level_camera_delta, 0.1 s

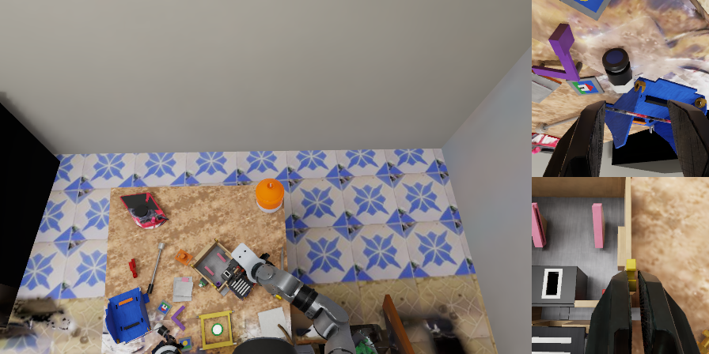R -62 1086 258, -54 70 46, 65 -1 76, 5. L -256 1075 26, -35 86 36, -69 2 -72, 37. Camera 1146, 1 90 44, 100 -2 0

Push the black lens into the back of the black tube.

R502499501501501499495 L500500500500500500501
